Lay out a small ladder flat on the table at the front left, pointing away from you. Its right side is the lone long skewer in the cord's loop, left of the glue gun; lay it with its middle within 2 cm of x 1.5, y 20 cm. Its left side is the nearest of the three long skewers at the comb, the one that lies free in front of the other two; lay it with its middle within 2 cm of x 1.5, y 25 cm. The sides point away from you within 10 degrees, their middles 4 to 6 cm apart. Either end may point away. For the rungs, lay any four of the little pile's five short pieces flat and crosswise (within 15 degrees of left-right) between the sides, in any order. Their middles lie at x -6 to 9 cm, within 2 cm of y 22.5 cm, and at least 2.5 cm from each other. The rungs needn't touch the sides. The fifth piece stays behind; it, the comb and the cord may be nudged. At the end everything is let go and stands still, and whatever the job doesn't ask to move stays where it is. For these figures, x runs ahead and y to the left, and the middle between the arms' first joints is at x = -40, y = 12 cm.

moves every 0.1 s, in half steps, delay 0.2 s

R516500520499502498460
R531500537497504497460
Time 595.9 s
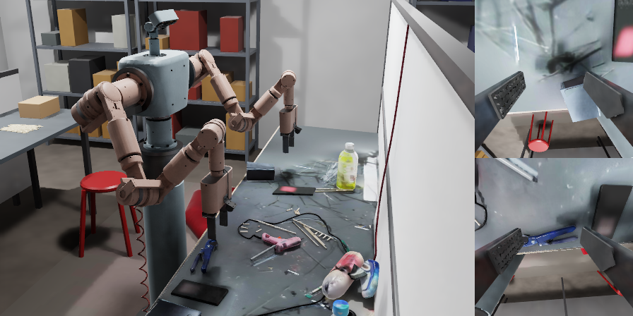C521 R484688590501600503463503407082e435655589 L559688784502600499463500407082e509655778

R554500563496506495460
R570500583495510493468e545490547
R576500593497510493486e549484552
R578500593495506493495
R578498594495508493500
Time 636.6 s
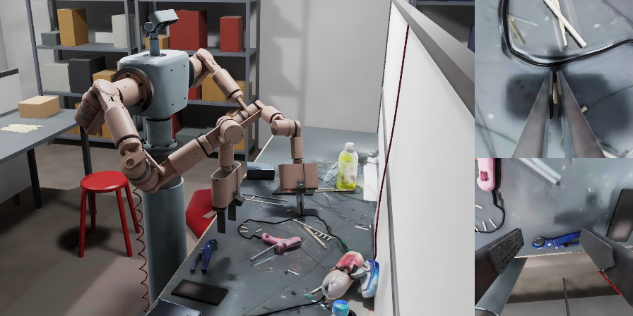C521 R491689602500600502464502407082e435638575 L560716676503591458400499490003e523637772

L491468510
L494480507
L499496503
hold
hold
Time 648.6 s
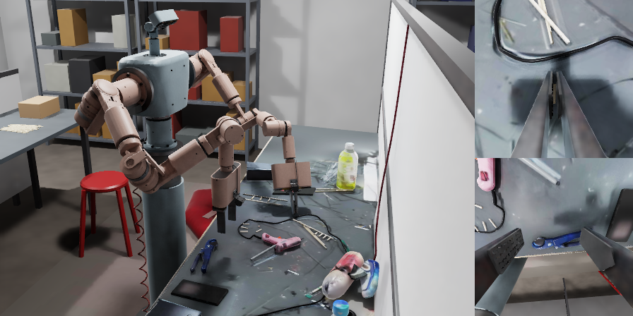C521 R491689602500600502464502407082e435638575 L555716677507589454401502490003e519648779

hold
L501492502
L501484502
L496474506
L493468511
L496482508
L501496502
hold
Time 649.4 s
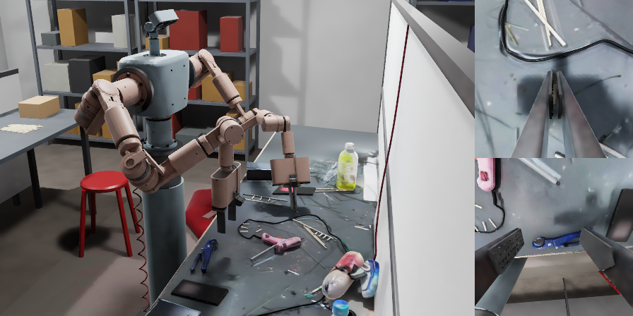C521 R491689602500600502464502407082e435638575 L554711678507589454401502490003e520648781

hold
L489494515500508500498
L478490532500518500498
L463494555501530502498
L453500573501540504498
L454506577501540504498
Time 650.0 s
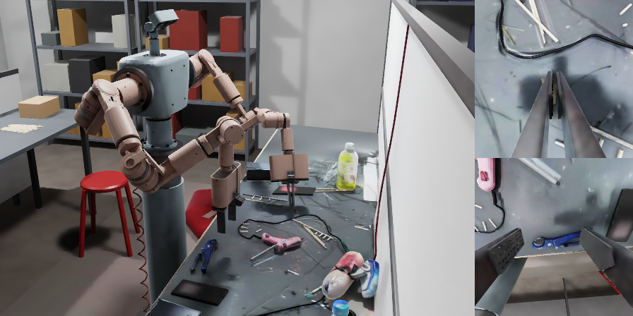C521 R491689602500600502464502407082e435638575 L550709683502588453400503501003e521649785

L458508571501536504498e500518551
L467518555501526504498e491522533
L475528537500518504498
L486530520501510502498
L495526510
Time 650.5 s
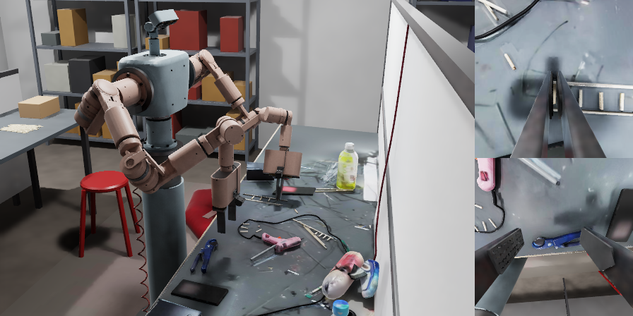C521 R491689602500600502464502407082e435638575 L539712699485589457406500533003e523652798

L499512503500500500514
L501504502500500500512
hold
hold
hold
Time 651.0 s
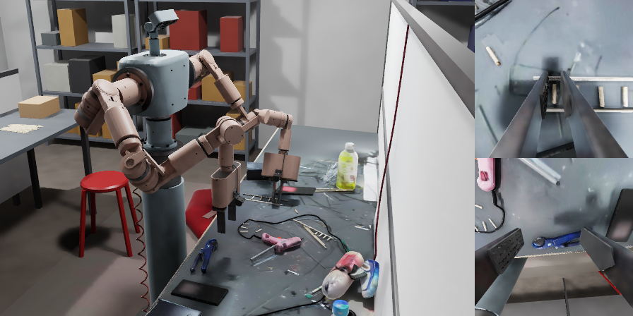C521 R491689602500600502464502407082e435638575 L538715701483589457406499535015e523654800

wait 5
L500476500
L501452502
L506422511502498499500
L510402520506496498500
L521408545511490496540
L528420569517486494540e524466508
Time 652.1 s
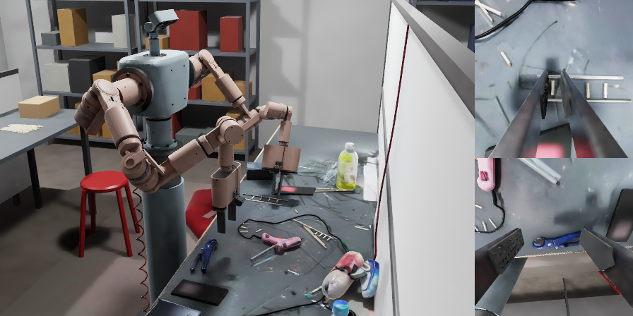C521 R491689602500600502464502407082e435638575 L538704703483590459406498534015e525650800

L537454587523482493517e516478515
L540484594525480493500
L535496587521482494500
L531498576519484495500
L524498557516488496500
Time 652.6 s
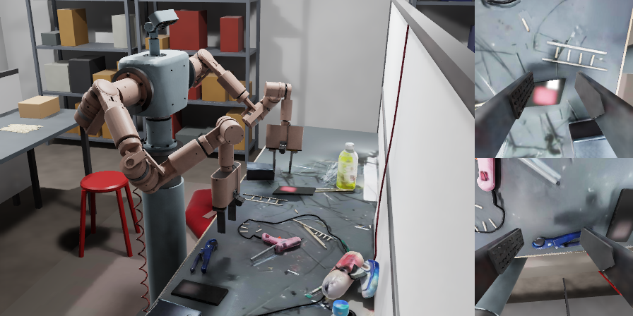C521 R491689602500600502464502407082e435638575 L546691723493596474402498519057e531643804

L516498543511490496500
L508500522506494498500
L502500506
hold
hold
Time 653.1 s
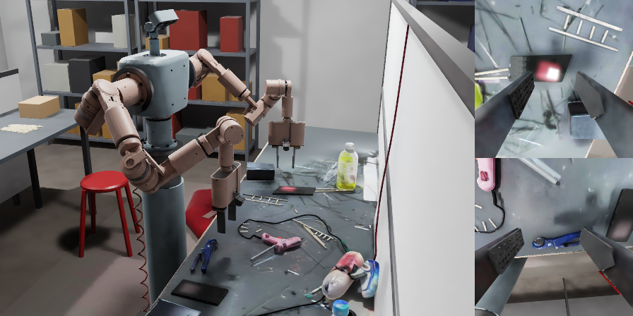C521 R491689602500600502464502407082e435638575 L550691735497599484400499510057e533641808

hold
hold
hold
hold
hold
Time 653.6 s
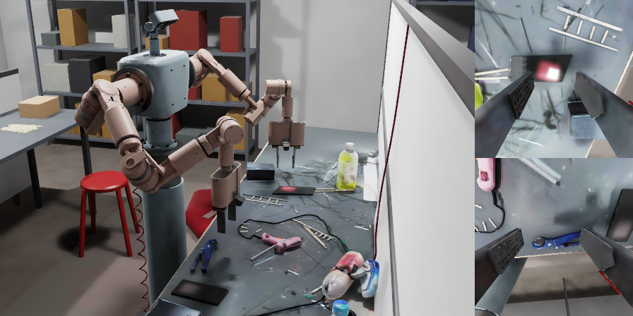C521 R491689602500600502464502407082e435638575 L550691735497599484400499510057e533641808

hold
hold
hold
hold
hold
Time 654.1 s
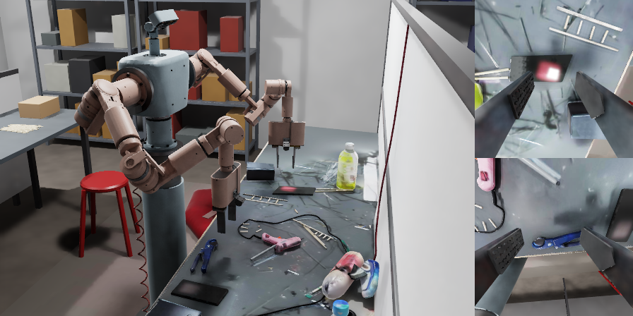C521 R491689602500600502464502407082e435638575 L550691735497599484400499510057e533641808

done
